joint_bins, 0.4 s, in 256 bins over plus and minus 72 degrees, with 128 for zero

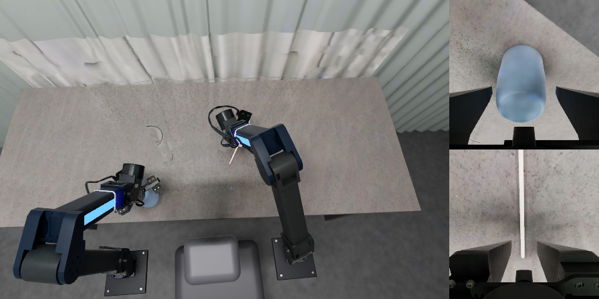R joints 22 132 78 -18 20 47, 446 -137 59, 38 -20 -91, 48 88 1, 34. L joints -9 88 27 -17 -7 -39, 223 241 94, 17 10 -98, -50 86 0, 83. Camera 26 -46 994, 37 -3 -93, -8 -100 0

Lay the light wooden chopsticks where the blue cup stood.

128 133 128 133 128 128 104 128 121 131 118 128 128 255
